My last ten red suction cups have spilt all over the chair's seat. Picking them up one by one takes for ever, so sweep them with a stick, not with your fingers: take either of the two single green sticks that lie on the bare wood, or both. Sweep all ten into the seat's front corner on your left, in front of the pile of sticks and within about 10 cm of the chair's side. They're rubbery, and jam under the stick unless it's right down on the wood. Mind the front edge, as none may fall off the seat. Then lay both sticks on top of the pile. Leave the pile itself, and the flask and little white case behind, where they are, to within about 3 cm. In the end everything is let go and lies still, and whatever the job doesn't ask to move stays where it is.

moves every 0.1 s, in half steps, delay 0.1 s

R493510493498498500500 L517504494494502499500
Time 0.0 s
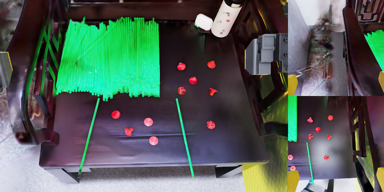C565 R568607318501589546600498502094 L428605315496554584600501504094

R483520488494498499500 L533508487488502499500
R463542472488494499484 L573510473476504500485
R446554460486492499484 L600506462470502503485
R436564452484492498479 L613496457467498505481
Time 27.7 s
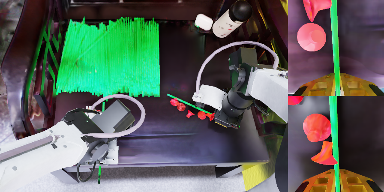C565 R563681315503600502544497590004 L479682289500599511600500501004

R457506444492506501497 L428528479492496519496
R451506445492500501497 L428530479492496519496
R457502464492492501497 L426530477490496521496
R462504478492484501497 L424530476490496521496
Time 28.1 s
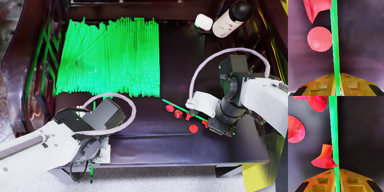C565 R559681310504600502545497589004 L474682290498599510600502504004

R465502489494476503497 L422528476490496519496
R470502497494472503497 L422528472490496519496
R474502503495468506497 L427528471488496519496
R480494520497474508497 L439528470488498517496
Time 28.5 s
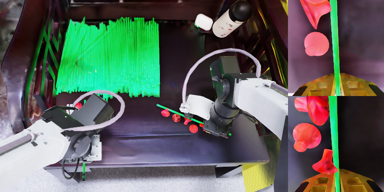C565 R556681309506600500538498593004 L468682291496599510600503508004

R487488535499480512497 L449526469488500517496
R488474539501486512497 L457524468488502517496
R490458537503490510497 L459524468488502517496
R493444533505494509497 L461522468488500515496
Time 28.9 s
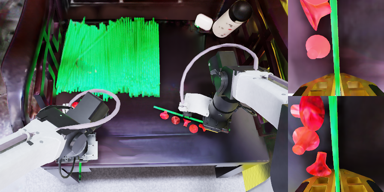C565 R556680311505600497529502596004 L466682291495599510600504508004

R493444531507496507497 L461522468488500515496
R493452527509498507497 L465522468491500513496
R491458525509500507497 L467524469491500513496
R492460523511500507497 L467524471491500511496
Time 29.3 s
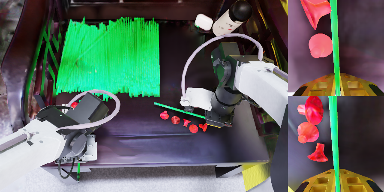C565 R556676313504600495528504596004 L465682290494599510600505507004

R492462523511500507497 L469522471491500511496
R494462523512500505497 L471520471489500511496
R494460523512500505497 L471518473489500511496
R493460525514500505497 L472518473491500511496
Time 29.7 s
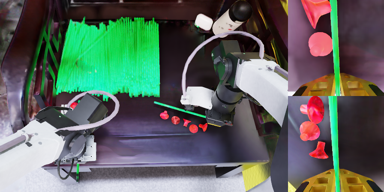C565 R556675313504600494528505596004 L465682290494599510600506507004

R494464523514500505497 L472518473491500511496
R494466522512500505497 L472518473491500511496
R494468522512500505497 L474516473491500509496
R494472523514500505497 L474516473491500509496
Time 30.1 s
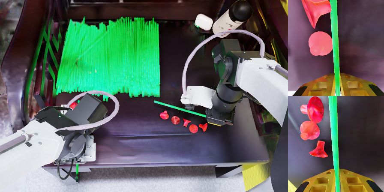C565 R556674313504600494528505596004 L464682290493599510600506507004

R494476522514500505497 L476516476491500509496
R500500500500500500497 L500500500500500500496
R500500500500500500497
hold
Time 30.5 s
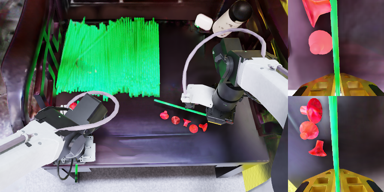C565 R556673313504600495528504596004 L464682290492599509599507507004

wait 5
R500482500
R500466500
R475452528504510502497
R452440560510518503497
R415456590514534503497
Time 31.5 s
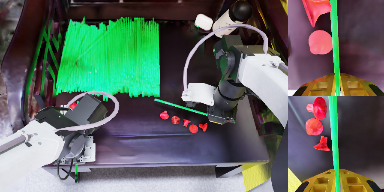C565 R555669314504600494529505595004 L464682290492599509599507507004

R388484599509544507497
R374502600505554509497
R372504600505560511497
R369500602505562511497
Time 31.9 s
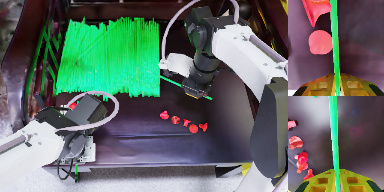C565 R539666332502600500545499589004 L464682290492599509599507507004

R369500602505564511497
R369502602505564511497
R369504602507562511497
R400518575503550506497
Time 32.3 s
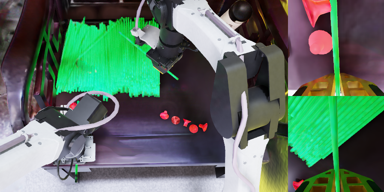C565 R519666350499600503568498574004 L464682290492599509599507507004

R429532547498538504497
R462540516492524499497
R477542508492514497497
R482530498494508497497
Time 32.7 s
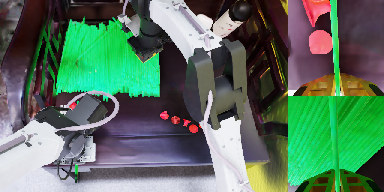C565 R510671358499600502579499561004 L464682290492599509599507507004

R482520500
R482510498 L506500499
R482506498 L512500499
R484504496498500500519 L526490501
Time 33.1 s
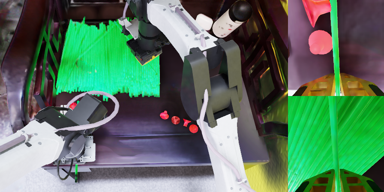C565 R509674358500600500581500559004 L464682290492599509599507507004

R484506496498500500519 L540482502
R484486500504500502513 L550448507498498498496
R484466498508500505500 L551416513
R499432486513502511500 L598424522507496491496
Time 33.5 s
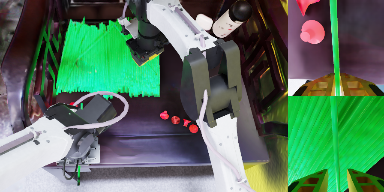C565 R509674358500600501581500559021 L467678288489599504599511506004

R517396474516504518500 L643446520509498487496
R547366450520510526509 L672472513507496489496
R573356435519514532509 L677486503503492490496
R598368421515518534509 L681490504503490490496
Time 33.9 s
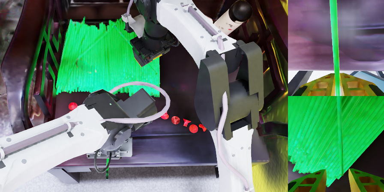C565 R513662352493600506582502557028 L489670290492599508600508502004

R603384418511516535506 L683490502503490490496
R595396413511512535509 L685490502503490488496
R589400410511510535506 L685492500501490488496
R583400408511508535508 L685492498501492488496
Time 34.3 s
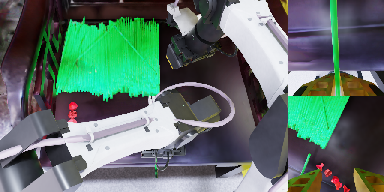C565 R532644339479597515588512546039 L518670291494599508600506502004

R579400411511508535506 L685496498501494488496
R566414424511504531507 L665502496502494482496
R550428437511502527500 L643508496502496478496
R529450455512498521500 L595522493500496484496
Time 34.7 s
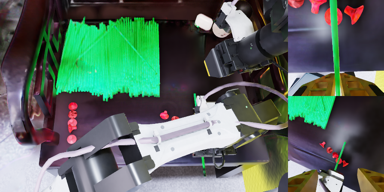C565 R548629326467592520590524537048 L547671292500600509600500503004

R515460471512496517500 L565534492499498488496
R502472482511494511500 L537542492499498494496
R495478489507494509500 L527542491499498494496
R493482493507494507500 L519530490
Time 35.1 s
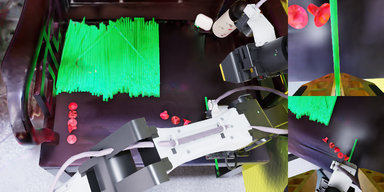C565 R552625321461589522588529537049 L555677292503600509600496505004

R495482493508496505500 L511526487
R496482496508498505500 L507522487
R496482496508498503500 L507516487
R496484496506500503500 L507516487
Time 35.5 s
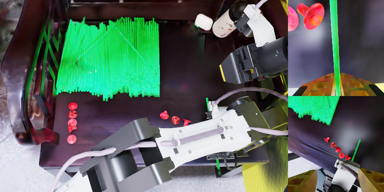C565 R552624321459589522587530538049 L556678293505599509600494505004

R496488498 L507516487
R498494500 L507514487
L507514487
L505512488
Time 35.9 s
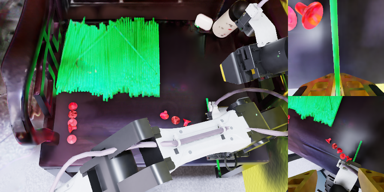C565 R551623321458588524587531539049 L556679292505599509600494505004

L503510492
L502504498
hold
hold
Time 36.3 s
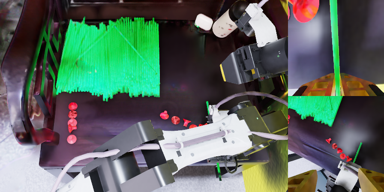C565 R551623321458588524587531539049 L557681291505600508600495505004

hold
R502496500 L502502500494502499496
L502508500490502499496
L486510501490502501496
L468510499491502505496
L452510497491502509496
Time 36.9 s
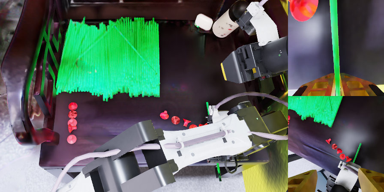C565 R551622321458588525587530539049 L557681291505600507600495505004

L440506498491500511496
L434506501493498511496
L433506503493498511496
L431506503495500510496
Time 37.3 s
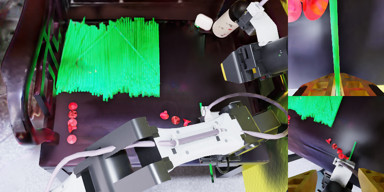C565 R551622321458588524587530539049 L551682290503600505600497506004

L431504505495500508496
R504504504502502498500 L427504505495500508496
R505508511504506498500 L429504505497500508496
R510516525509516495500 L429504505497500508496
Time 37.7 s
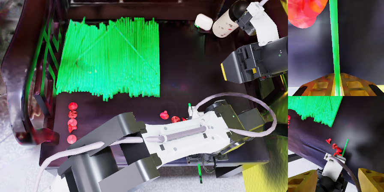C565 R552622321459587525587530539049 L543682289502600503600497507004

R511526529509524493500 L429502505497500508496
R513538529507532491500 L429502505497500506496
R515544530505536488500 L429500505497502506496
R513546529503536488500 L427504505497502506496
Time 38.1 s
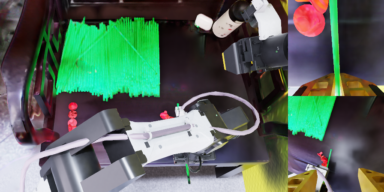C565 R554623329465585540592522532049 L535682289502600502600498508004

R513548527503538490500 L429502505499502506496
R515548530505538488495 L429506503499502506496
R515548530505538488495 L429504503499502506496
R517548530505540488500 L427506503499502508496
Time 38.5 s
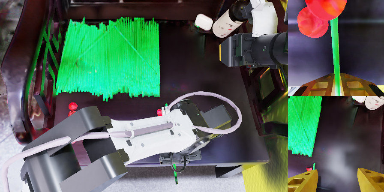C565 R556628337477582553597516518046 L527682289503600501600497508004

R519546528505540488500 L425510503499502508496
R520544526507542489500 L428508501499502508496
R521544528507542487500 L424506501499502510496
R521548528507542487500 L422506498499502510496
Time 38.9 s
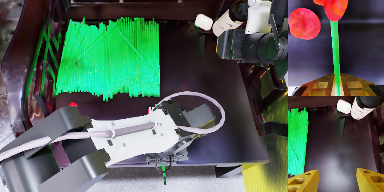C565 R558631344490577563599511502045 L519682288504600500600496509004

R523552530507542487500 L424506499499502508496
R525560531505542486495 L424504499499502508496
R525568533503542486495 L424504497499504508496
R525570531503542486500 L426504495501504508496
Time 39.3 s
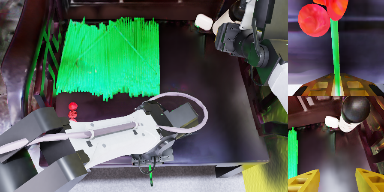C565 R561633352506570571599506486042 L510682287503600499600497509004

R525566529505544486500 L428500493501506506496
R524562522505544486500 L428502493501506506496
R524560522505542486500 L430504493501508506496
R522556518503538486500 L432506495501508506496
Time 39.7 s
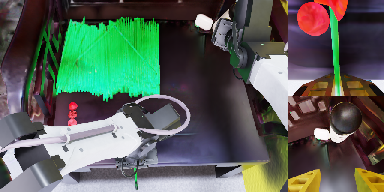C565 R563638360522563575595504469041 L501682285502600498600498508004

R521554514501534486500 L432510497499508506496
R518546506501528488500 L428510497499506506496
R512536501501522490500 L426512497499508508496
R509528495499516494500 L422510494499508510496
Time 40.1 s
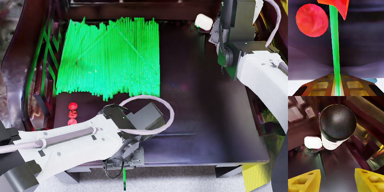C565 R565643364534559573590502457041 L494682285504600498600496507004

R503528490497510494500 L422510494499508512496
R501526492496508496500 L420508496498506516496
R499526492494506495500 L420506498500506518496
R497528492494506495500 L418504498500508520496
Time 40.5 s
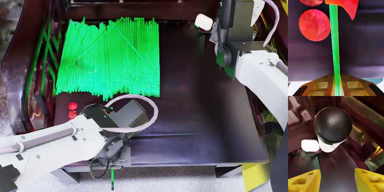C565 R566643364537558573588501453041 L487682285504600498600496506004

R499524492496504496500 L416498496500508520496
R501518492 L416502498500508520496
R503510494 L422498500500506518496
R502506500 L440492500503506514496
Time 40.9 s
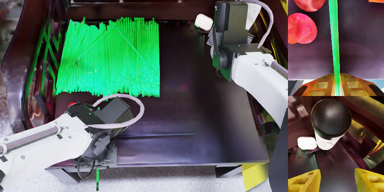C565 R566646363540558571587499452041 L478682285499600497600502505004

R500504502 L422492500500506518496
R500504502 L423490502502508516496
R500504504 L449490507505510513496
R502504504 L461492508505508509496
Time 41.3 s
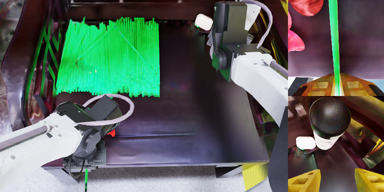C565 R566646363540558571587499451041 L470682284493600495600507505004

R502504504 L467496507505508507496
R502502504 L465498507504506504496
R503502506 L465502505504506504496
R503502506 L464502502503506506496
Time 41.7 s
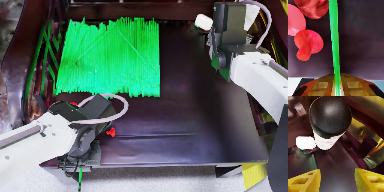C565 R566647364540558570587499451041 L467682284492600495600508504004

R505502507 L464504500503506506496
R505498507 L468504501503504506496
R504498504 L472502499501504508496
R504496504 L474500499501504508496
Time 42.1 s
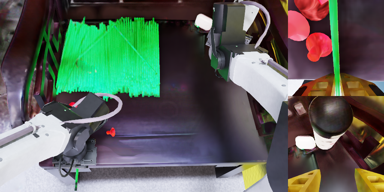C565 R566648364540558570587498451041 L465682285493600495600507503004

R506496505 L476500500501502508496
R500500500 L500500500500500500496
R500500500
hold
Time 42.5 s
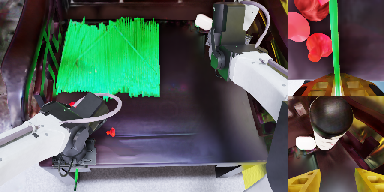C565 R566648365540558571587499451041 L465682285493600495600507502004

hold
hold
hold
hold
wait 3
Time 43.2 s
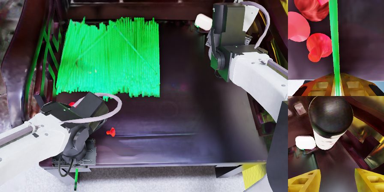C565 R566648364540558571587499451041 L465682285493600495600507502004

hold
R501500510 L504500500
R504504519 L508500501
R508508537 L524490500
R515508554 L538482502504500500496
R518498566502500500493 L546448505506498499496
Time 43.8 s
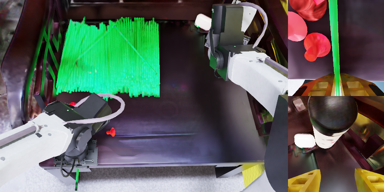C565 R567651366540560570588498452041 L466682285492600496600509501004

R517490570504500500493 L545414510508496497496
R512486559 L568422519511494491496
R507486547 L594444523514496483496
R504484537 L607472515510496485496
